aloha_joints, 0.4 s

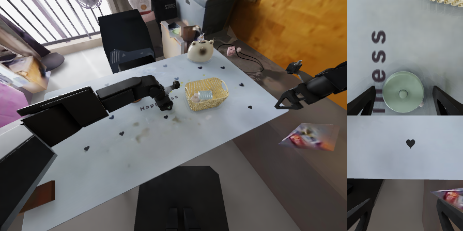R joints -70 80 88 -108 -82 -4 65, 466 -400 154, 15 7 -99, 42 -91 0, 81. L joints 51 -28 -73 82 54 -15 -61, 570 68 18, 14 -31 -94, -91 -41 0, 72. Torso joints 100. Base. Camera 217 24 502, 50 2 -87, -1 -100 -2
[0.883, -0.493, -1.278, 1.429, 0.945, -0.254, -1.072, 0.72, -1.227, 1.398, 1.535, -1.889, -1.437, -0.077, 1.133, 0.81, 0.100, 0.000, 0.000, 0.000]

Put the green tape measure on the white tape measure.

[0.882, -0.493, -1.278, 1.429, 0.945, -0.255, -1.071, 0.26, -1.227, 1.398, 1.535, -1.889, -1.437, -0.077, 1.133, 0.82, 0.100, 0.000, 0.000, 0.000]
